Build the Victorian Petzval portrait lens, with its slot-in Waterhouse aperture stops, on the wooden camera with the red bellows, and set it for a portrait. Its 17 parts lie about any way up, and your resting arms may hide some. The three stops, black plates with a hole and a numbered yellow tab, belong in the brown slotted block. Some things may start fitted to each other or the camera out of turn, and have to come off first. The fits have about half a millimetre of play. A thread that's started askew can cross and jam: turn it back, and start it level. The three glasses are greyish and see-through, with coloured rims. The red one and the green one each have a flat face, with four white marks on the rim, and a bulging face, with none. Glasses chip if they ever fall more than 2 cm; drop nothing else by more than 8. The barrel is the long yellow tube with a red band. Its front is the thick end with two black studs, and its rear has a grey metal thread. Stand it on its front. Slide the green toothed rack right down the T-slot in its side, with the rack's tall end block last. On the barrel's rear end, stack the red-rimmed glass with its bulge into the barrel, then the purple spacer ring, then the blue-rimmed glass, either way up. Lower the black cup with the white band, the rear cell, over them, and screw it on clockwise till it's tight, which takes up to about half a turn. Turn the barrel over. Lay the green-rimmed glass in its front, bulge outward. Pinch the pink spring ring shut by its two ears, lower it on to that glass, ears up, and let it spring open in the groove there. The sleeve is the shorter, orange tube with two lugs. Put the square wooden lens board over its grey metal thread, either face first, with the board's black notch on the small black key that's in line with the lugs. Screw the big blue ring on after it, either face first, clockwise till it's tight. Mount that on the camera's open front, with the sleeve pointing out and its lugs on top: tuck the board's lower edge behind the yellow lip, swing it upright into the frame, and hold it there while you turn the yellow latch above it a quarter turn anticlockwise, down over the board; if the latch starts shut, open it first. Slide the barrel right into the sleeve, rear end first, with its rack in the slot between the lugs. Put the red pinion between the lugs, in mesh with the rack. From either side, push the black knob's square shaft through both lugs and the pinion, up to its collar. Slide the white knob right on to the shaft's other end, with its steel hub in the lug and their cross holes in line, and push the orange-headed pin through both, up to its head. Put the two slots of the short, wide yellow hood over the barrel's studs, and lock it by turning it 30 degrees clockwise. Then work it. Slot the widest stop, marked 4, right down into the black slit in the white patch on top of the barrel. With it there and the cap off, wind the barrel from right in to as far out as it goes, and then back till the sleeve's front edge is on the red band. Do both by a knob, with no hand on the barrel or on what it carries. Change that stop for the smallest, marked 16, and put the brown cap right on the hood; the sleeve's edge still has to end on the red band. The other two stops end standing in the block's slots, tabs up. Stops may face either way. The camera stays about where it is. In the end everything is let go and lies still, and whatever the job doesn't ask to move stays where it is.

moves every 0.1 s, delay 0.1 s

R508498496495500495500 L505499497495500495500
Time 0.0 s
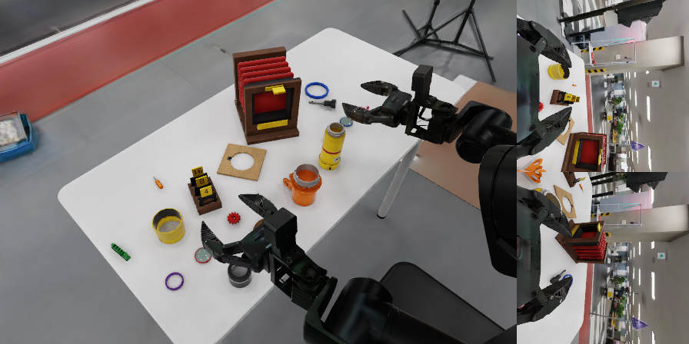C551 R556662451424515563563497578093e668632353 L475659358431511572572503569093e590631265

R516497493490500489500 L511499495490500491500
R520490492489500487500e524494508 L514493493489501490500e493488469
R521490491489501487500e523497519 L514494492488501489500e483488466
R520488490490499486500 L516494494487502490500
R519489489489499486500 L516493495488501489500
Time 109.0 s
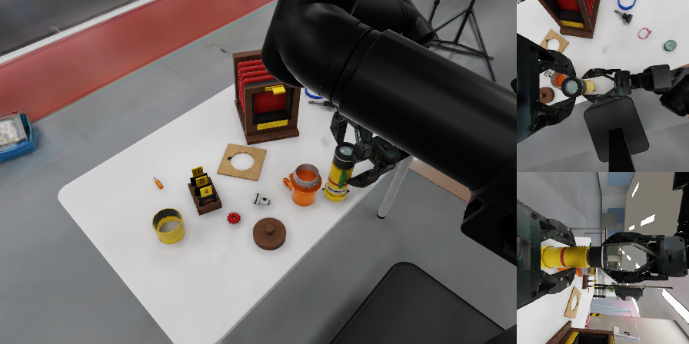C551 R547681392414500449449500586054e659627408 L550664394500600500539500408054e513554342

L499501498500528501490
L499500498500528500490e496491493
L499501498499528500490e494497492
L500503498500527500490
L500504498500527500490
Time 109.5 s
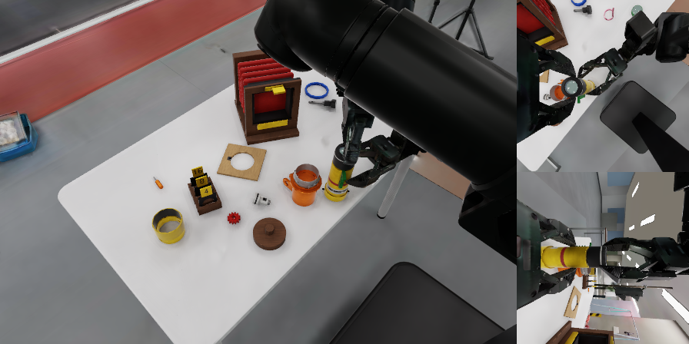C551 R547681392414500449449500586054e659627408 L550665394500600500492500400053e512548340

L499503498499528500490
L499502498499528500490e494506495
L499502498499527500490e492510494
L501502498499514499490
hold
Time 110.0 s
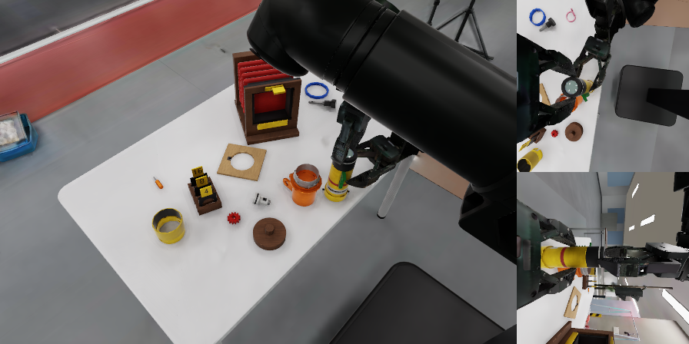C551 R547681392414500449449500586054e659627408 L550666394499600500442500419053e510548338

hold
L501500499
L500500500
hold
hold
hold
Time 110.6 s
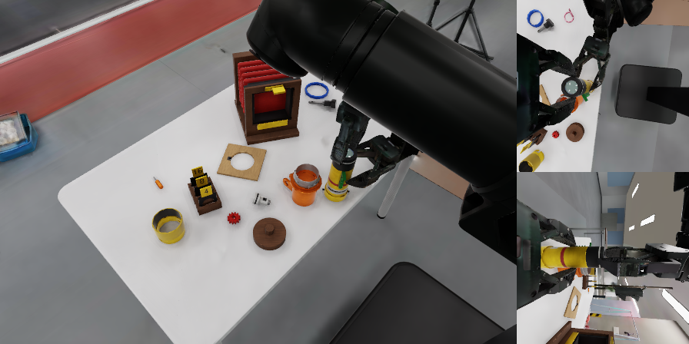C551 R547681392414500449449500586054e659627408 L549666394500600500440500420053e510548338

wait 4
L500500500500508500490
L500500500500516500490
L499500500500518500490
L499500500500518500490e495510497
L500500500500519500490e494513497
L501501500500518499490
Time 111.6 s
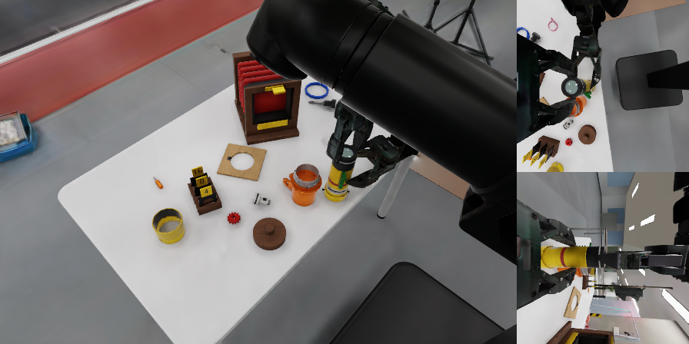C551 R547681392414500449449500586054e659627408 L549666394499600500420499440053e510550338

L500501500500518500490
L500501500500518500490
L500500500500518500490e500510502
L500499499500518500490e498512501
L501500500499518500490
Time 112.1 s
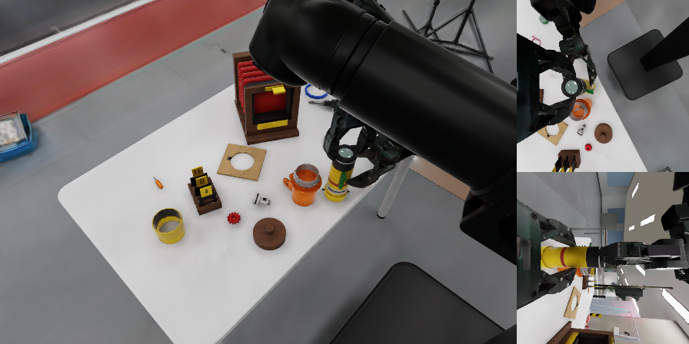C551 R547681392414500449449500586054e659627408 L549666394500600500404500471053e510553339

L500500500499519500490
L500501500500519500490e502509504
L500500500500518500490e501511503
L500500500500500500490
L500500500500500500490
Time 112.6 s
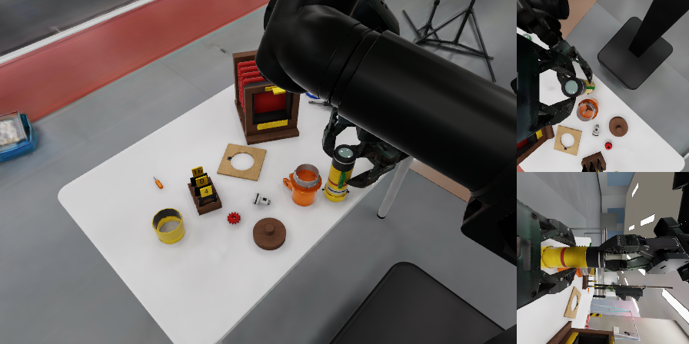C551 R547681392414500449449500586054e659627408 L550666394500600500400500500054e511556341

L499500501500504500490
hold
hold
hold
hold
L500500500500500500517
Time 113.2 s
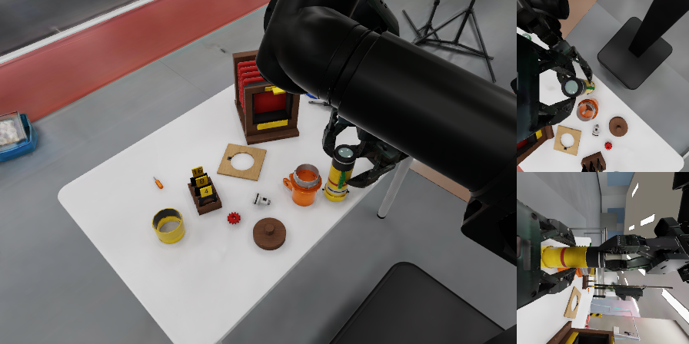C551 R547681392414500449449500586054e659627408 L549666394500600500400500501054e512556341

L500500500500500500517
L500500500500500500515
L500500500500500500507
hold
hold
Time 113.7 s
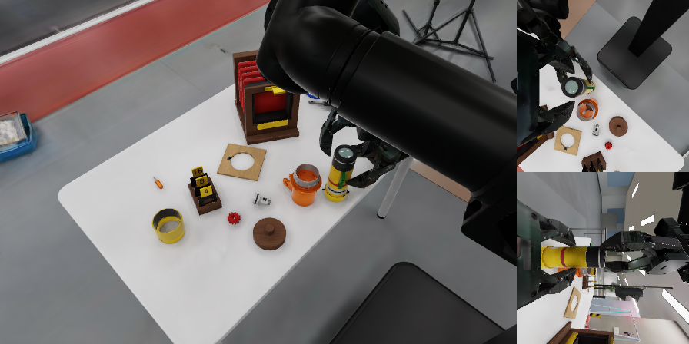C551 R547681392414500449449500586054e660627408 L549666394500600499400500501069e512556341

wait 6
R501493501 L500488500
R502485503 L500475500
R502480503 L499465502
R501479502 L499462503e495484490
R501485500 L498474503e495493492
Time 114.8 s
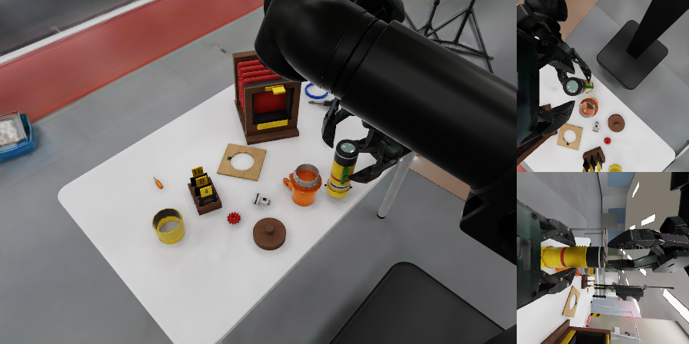C551 R548676393414501449449501586054e664625411 L550656393500600498400500501069e511551340

R500492500 L494476505503501499500
R499496500 L489470505504502499500
R499497500 L489473507504502500500
R499497499 L483495509503502500494
R499497500 L476513511503502499494
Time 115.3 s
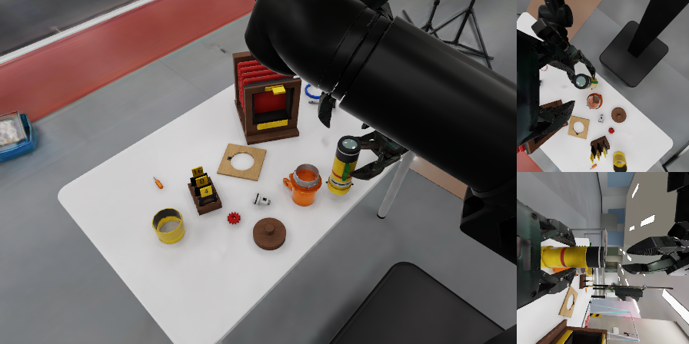C551 R549674393414501449449500586054e665623413 L546644395500600503400500504069e509546335

R499497500 L472519510503502499495
R499489500504500500490 L474519510504502498493
R499482500509500500490 L475519510504502498494e491524493
R499476501511500501490 L475519509503502498500
R498475502511500501490 L477519510503502498493
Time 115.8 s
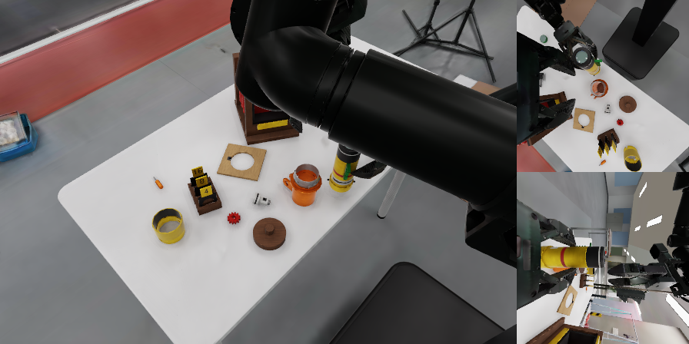C551 R549672393414507449449494586054e670619416 L530654401500600510401499510060e505556332

R499474502512499501490 L474519511503502499494
R499473503513499502490 L474519509503502498500
R500475506513500502490 L474519509504502498494
R502478507512500501490 L474520509504502499495
R503480508512500501490 L474520509503502499500
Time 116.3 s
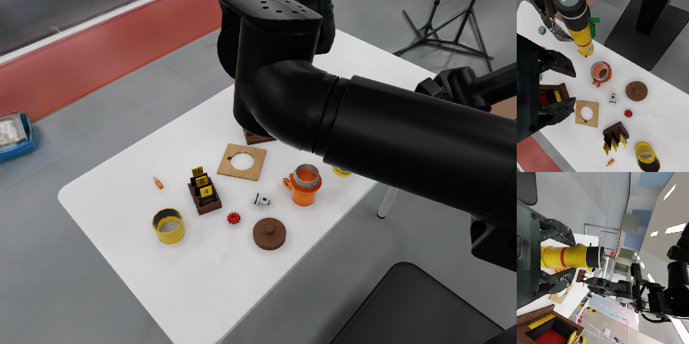C551 R550663394415519452448475582054e677608424 L516663406503599517401500516052e503563330

R504481509512500501490 L473520508503502499493
R505483511513500501490 L472521509503502499494
R506484512513500501490 L472521508503502499500
R507484512513499501490 L477526508503501500500
R507485513513499501490 L482530509502501500500
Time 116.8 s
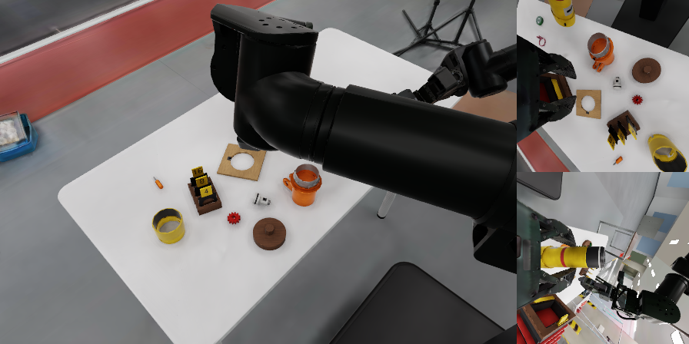C551 R554658400415531457447457573054e684597428 L502673412505597523402500520045e504568331

R506485513512500501490 L487531507501502499500
R508484514515500501490 L493531507
R510483516518500501490 L499533506501500500500
R511481518519500501490 L503521503
R511481517519499500490 L501509498
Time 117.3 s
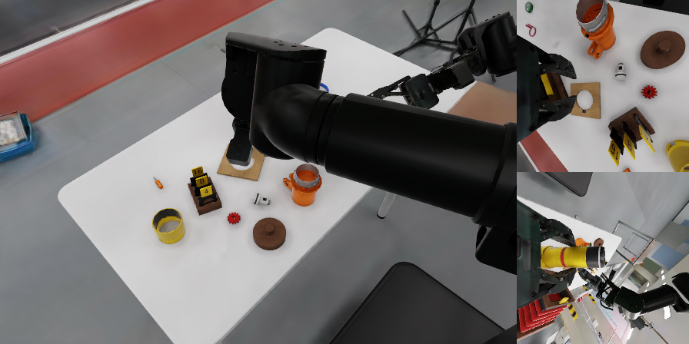C551 R560653408416543467447438558054e690584431 L498688416506596526403499523045e507577335

R511482517518499500490
R511481517519500501490
R512483517519500501490
R511483515519499500490
R510485516519499500490
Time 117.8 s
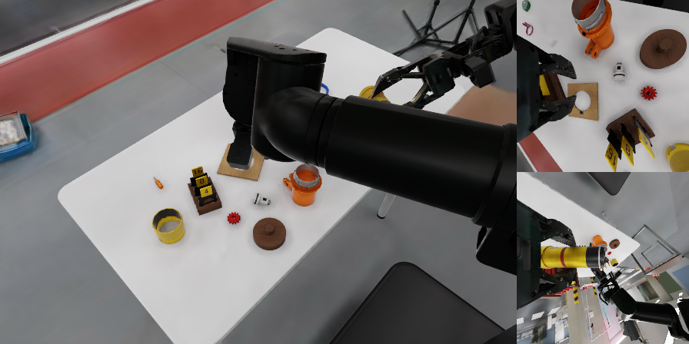C551 R567647418416553484445423533054e695568430 L498689416506596526403500523045e508578335

R509485515519499500490
R508489514519500500490
R506492512518500500490
R505497509517499500490
R505500509518499499490
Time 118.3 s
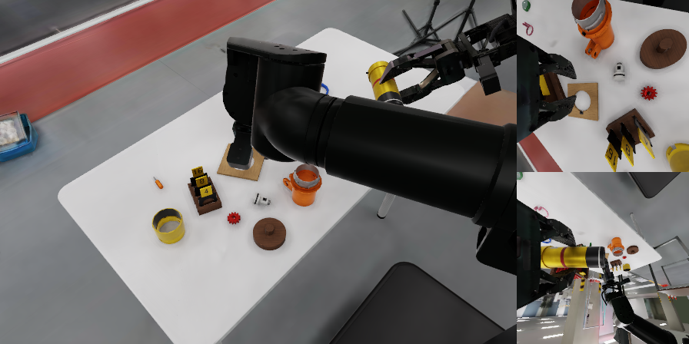C551 R572642427417556503444417503054e698558428 L498689416506596526403500523045e508578335

R503503508518500499490
R501505506518500500490
R499509504517500500490
R499512504516500499490
R498513505517500499490
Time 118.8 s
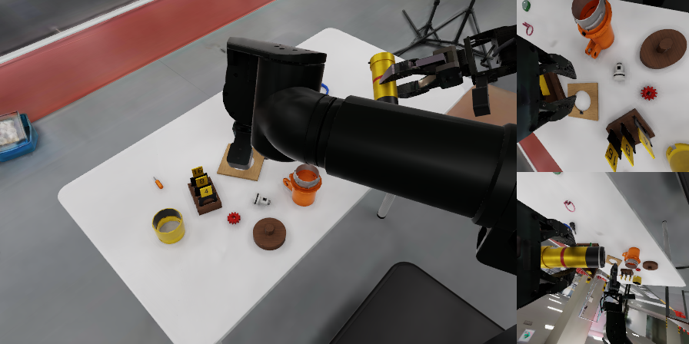C551 R573644432418552522443422473054e697565429 L498689416506596526403500523045e508578335

R497513506517500499490
R497513505517500499490
R497512507518500500490
R497513507518500500490
R498514507518500499490 Le500506498
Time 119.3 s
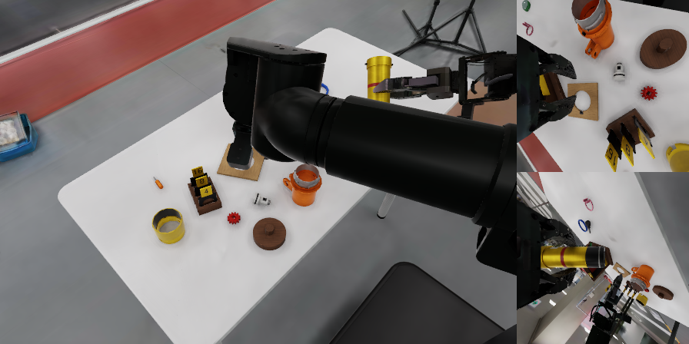C551 R571649435418544536443436450054e696580427 L498689416506596526403500523045e508578335

R497513507518500499490e497531487 Le500506498
R497512508518501500490e497531486 L503500500
R498512509518501500490
R497511509518500500490
R497513508518500499490
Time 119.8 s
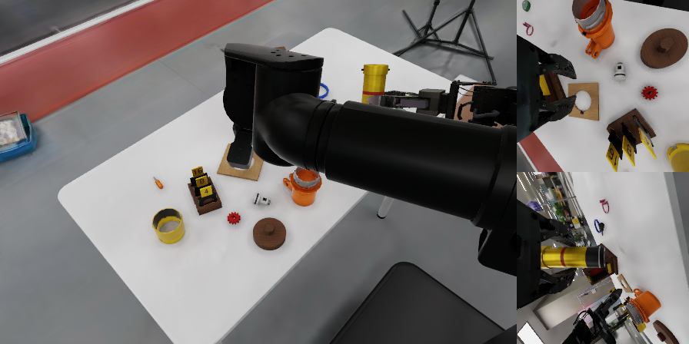C551 R570656439419529550442460429054e693597421 L498689416505596526403499523045e508579334

R498515507518500499490
R499519505519500500490
R499522504519501500490
R500525503516501499490
R500522502513500499490
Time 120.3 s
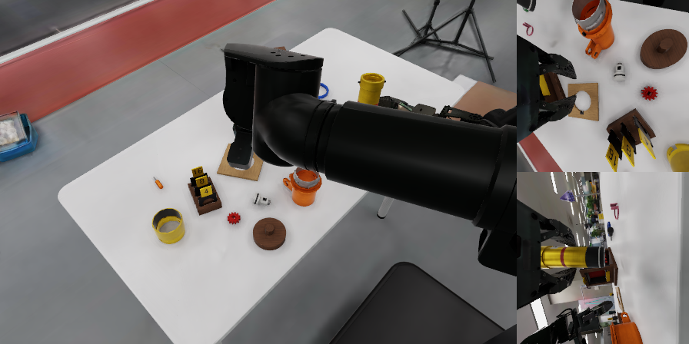C551 R569665441418511557442488419054e687611414 L498689416506596526403500523045e508579334

R500517503511501500490
R500508503507501501490
R500506502
R499506502
R498506500501500500490
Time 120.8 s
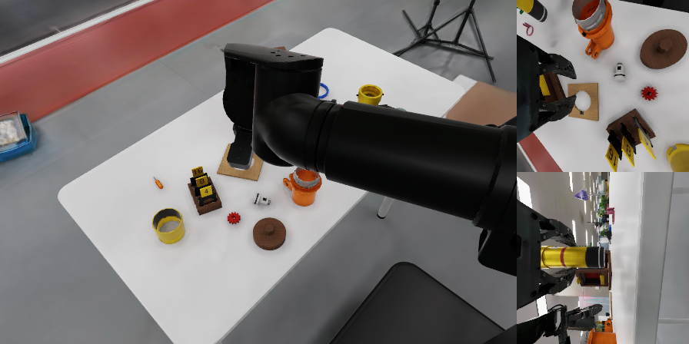C551 R569673442419504558442499419054e682618409 L498689416506596526403500523045e508579334

R498504501
R498504501
R498503501501500502490e496507492
R498503501e496507492 Le500506498
R500501502 Le500506498
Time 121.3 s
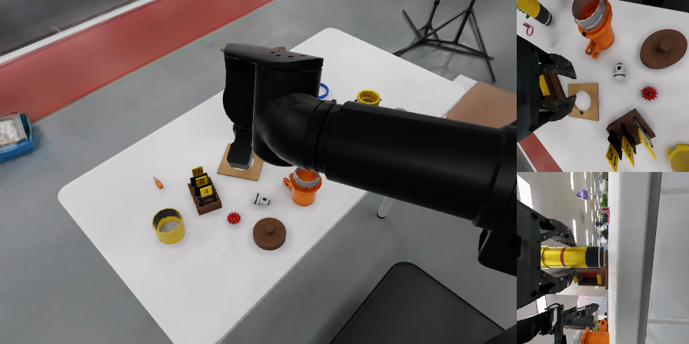C551 R569677442419503558442500419054e680621407 L497689416505597526403499523045e508579334

L503501501
R498496500
R498497500
R498497500
R499497501
R499496501
R499496501
R498496500
R498496500
R499496501
R499497501
R499497501
R499496501
R498496501
R498496500
R499496501
R499497501
R499497501
R499496501
R499496501
R498496500
R499497501
R499497501
R499497501
R499496501
R499496501
R499497500
R499497500
R499497500
R499498500
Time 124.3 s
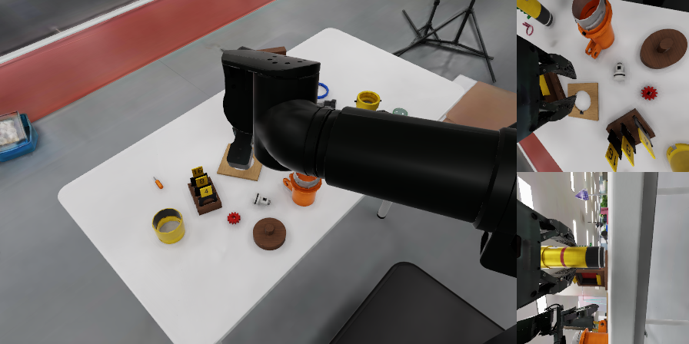C551 R569678442419503558442500419054e679622406 L498689416506596526403500523045e508581334

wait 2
R499501500
R499504500501501501490
R499505500
R499503501
R499502502
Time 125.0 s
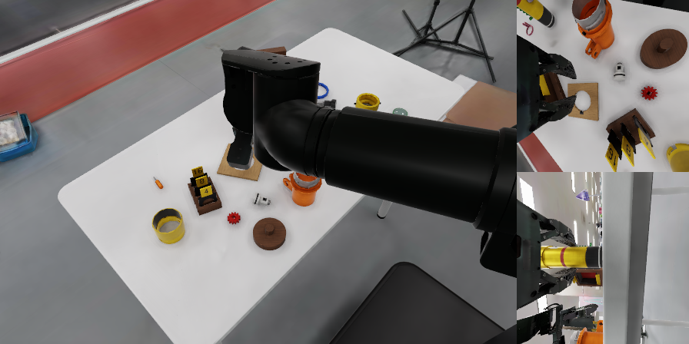C551 R569679441419502559441500419054e678623404 L498689416506596526403500523045e508581334

R499502501
R499501501
R499502501
R499503501
R499503501
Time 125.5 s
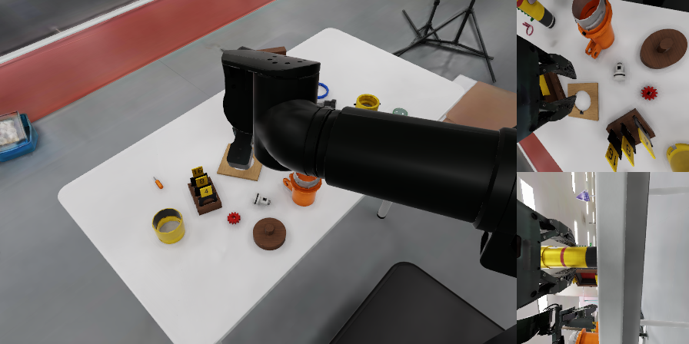C551 R569680442419501559441500419054e677624403 L498689416506596526403500523045e508581334

R499503501
R500503500
R500503500
R500503500
R500503500
R500503500
R500503500
R500500500
hold
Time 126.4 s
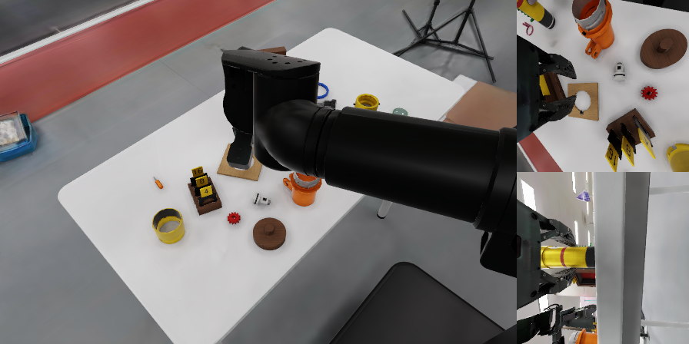C551 R568680442419501559441500419054e676625403 L498689416506596526403500523045e508581334

hold
hold
R501500500500500501520
R501500500500500501520
R500500500500500500517
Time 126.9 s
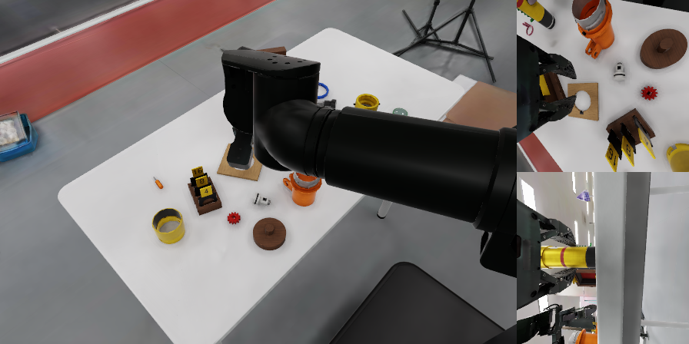C551 R568680442419501559441500419059e677625403 L498689416506596526403500523045e508581334

R499500499500500500509
R500500500
hold
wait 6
R510500492
R521500484
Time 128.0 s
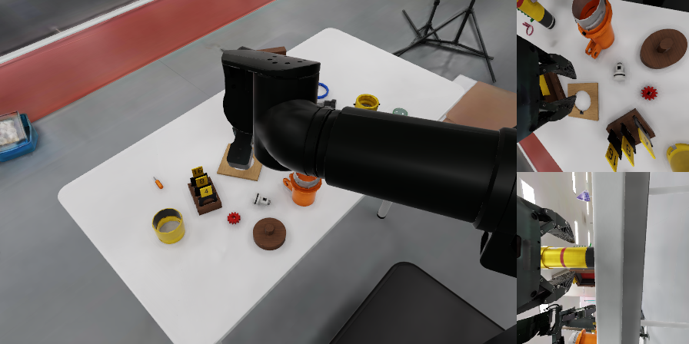C551 R569680442419500559441500419073e677624403 L498689416506596526403500523045e508581334

R530503485495502497500
R532503490490504496500
R524501500486506495500
R517502507484507494500
R512498511484506495500
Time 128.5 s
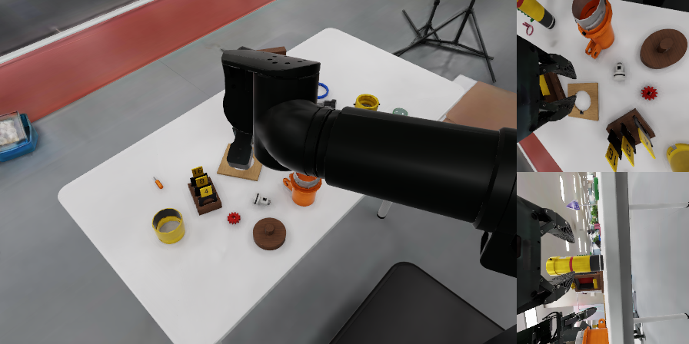C551 R582681439425515564435491425073e687617406 L498689416506596526403500523045e508581334

R511498512483506494500
R511499511483506494500
R510497512484506495500
R510496514485507495496
R510495515485507495500
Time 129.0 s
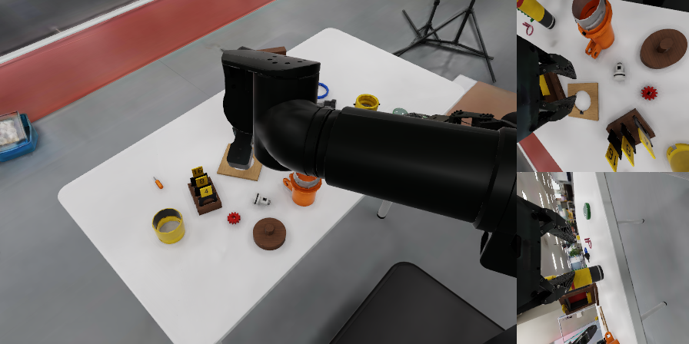C551 R589683446437543564423478440073e694603415 L498689416506596526403500523045e508581334

R509496514484507495500
R509495515485506495500
R508494516485506495500
R509494517485506494500
R507493517486506495500
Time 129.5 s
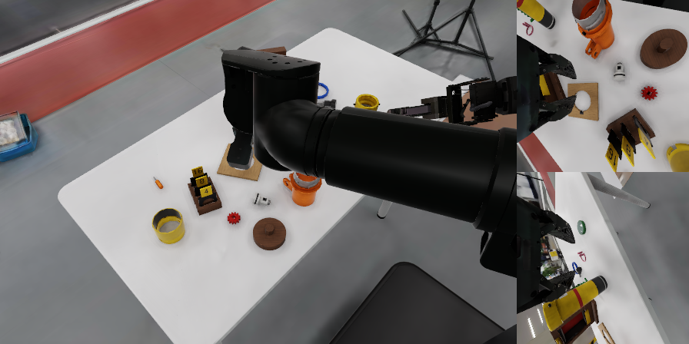C551 R596684453452569554413472459070e695590424 L498689416506596526403500523045e508581334

R507493518486506495500
R508495517485507495495
R508493519486507495495
R509494520486507495495
R510494522486507495500
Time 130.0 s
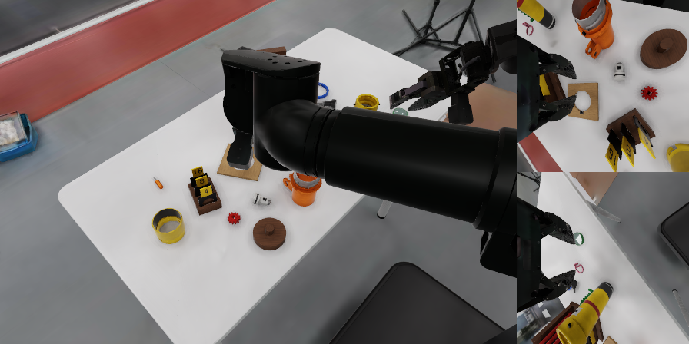C551 R601684459467588535406472480066e694579429 L498689416506596526403500523045e508581334

R511495522486507494500
R511495523486507494500
R509496522486507495500
R510497522486508495500
R509498520485508495500
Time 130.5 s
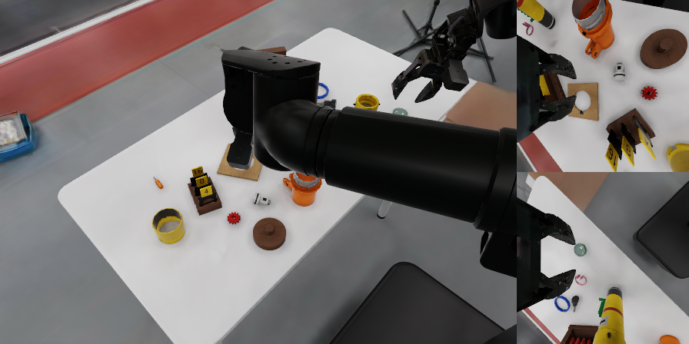C551 R608683467481598511402481499064e690580432 L498689416506596526403500523045e508581334

R508499518485508495500
R504499514492505497500
R501503509493505497500e484519502
R501507503489505496500e478523502
R499507504490505498500
